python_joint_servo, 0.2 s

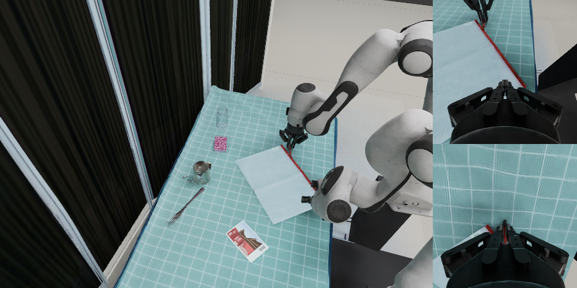R joints -11 17 2 -144 -2 161 25, 460 -321 22, 0 0 -100, -97 -23 0, 7. L joints -47 14 4 -150 -131 153 115, 304 -67 25, 16 -61 -78, -97 -25 0, 1. Camera 399 715 1087, 26 -63 -74, -92 -39 1
right.servo_j([-0.195, 0.296, 0.039, -2.505, -0.038, 2.804, 0.434])
right.gripper.move(0.007)
left.servo_j([-0.818, 0.245, 0.065, -2.618, -2.279, 2.667, 2.002])
left.gripper.move(0.001)

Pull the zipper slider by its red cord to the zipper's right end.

right.servo_j([-0.231, 0.351, 0.035, -2.401, -0.029, 2.757, 0.384])
right.gripper.move(0.000)
left.servo_j([-0.817, 0.261, 0.068, -2.616, -2.280, 2.670, 2.008])
left.gripper.move(0.000)
